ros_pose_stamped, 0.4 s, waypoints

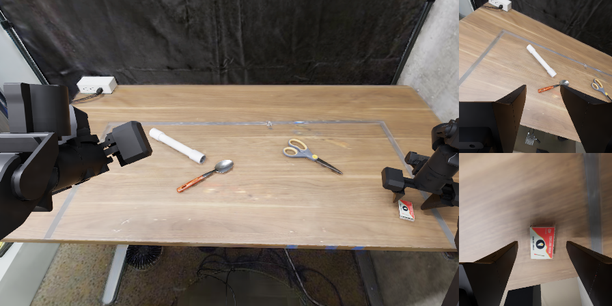R 399 -451 32, -3 2 -100, -31 -95 -1, 65. L 349 251 278, 76 0 -65, 24 -93 29, 47. Camera 23 19 632, 68 2 -73, 2 -100 -2
right_pose: {position: {x: 0.3987, y: -0.4514, z: 0.0322}, orientation: {x: -0.987, y: 0.157, z: 0.019, w: 0.007}}
right_gripper: {position: 0.0652}
left_pose: {position: {x: 0.3494, y: 0.2507, z: 0.2783}, orientation: {x: 0.892, y: 0.172, z: 0.410, w: 0.081}}
left_gripper: {position: 0.0466}

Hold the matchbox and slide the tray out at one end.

right_pose: {position: {x: 0.3948, y: -0.4508, z: 0.0179}, orientation: {x: -0.988, y: 0.153, z: 0.019, w: 0.007}}
right_gripper: {position: 0.0585}
left_pose: {position: {x: 0.3496, y: 0.2506, z: 0.2783}, orientation: {x: 0.816, y: 0.396, z: 0.375, w: 0.191}}
left_gripper: {position: 0.0324}
